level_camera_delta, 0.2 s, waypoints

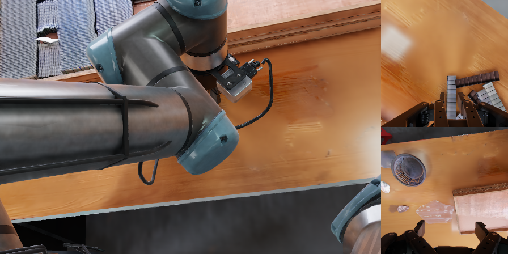R 379 301 353, 1 88 48, -100 0 2, 88. L -27 699 356, 0 100 0, -76 0 -65, 27. Camera 713, -8 91 40, 100 9 0

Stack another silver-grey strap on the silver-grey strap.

L498499500500500500481
